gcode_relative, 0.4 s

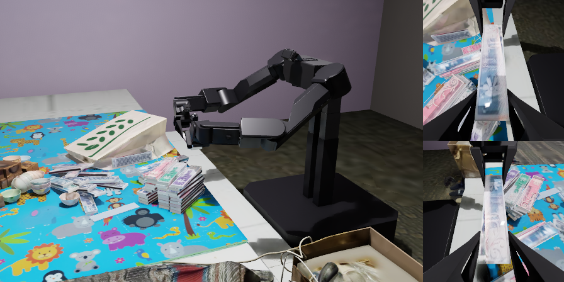R 530 -130 194, 7 79 -60, 100 -9 0, 48. L 541 12 190, -5 -70 -71, -100 8 0, 48. Camera 1076 1686 853, -32 -88 -34, -94 34 0

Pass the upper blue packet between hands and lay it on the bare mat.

T1 G91 G1 X0.0 Y0.0 Z0.0 A0.0 B0.0 C0.0 S77.1
T2 G91 G1 X-0.1 Y-0.1 Z0.0 A0.0 B0.0 C0.0 S35.2
